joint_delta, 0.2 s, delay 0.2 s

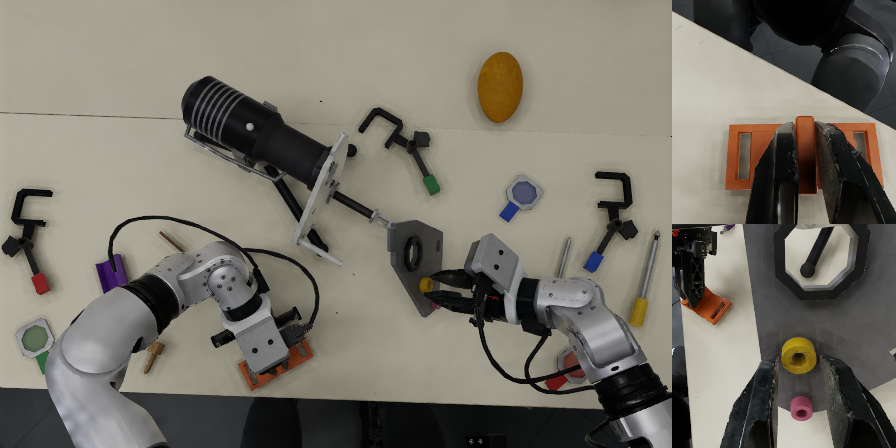R joints -31 -68 33 -4 58 26 51, 258 -110 87, 18 84 -51, 88 -37 -30, 20. L joints -74 52 -99 18 -29 -42 -72, 158 90 29, -61 -35 -71, -51 86 2, 10. Camera 144 13 840, 25 1 -97, 3 -100 0

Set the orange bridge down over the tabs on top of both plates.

R570560430524577487480480 L390529536381474571512490
